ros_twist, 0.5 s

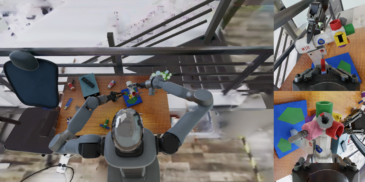R 544 5 167, 27 75 -61, -24 66 71, 46. L 494 74 130, 48 -75 -46, -86 -32 -39, 12. Camera -157 -35 1370, 48 -1 -88, -2 -100 0

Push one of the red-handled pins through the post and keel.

right_twist: {linear: {x: 0.000, y: 0.000, z: 0.000}, angular: {x: 0.00, y: 0.00, z: 0.00}}
right_gripper: {position: 0.000}
left_twist: {linear: {x: 0.008, y: -0.021, z: 0.001}, angular: {x: 0.00, y: 0.00, z: 0.00}}
left_gripper: {position: 0.000}
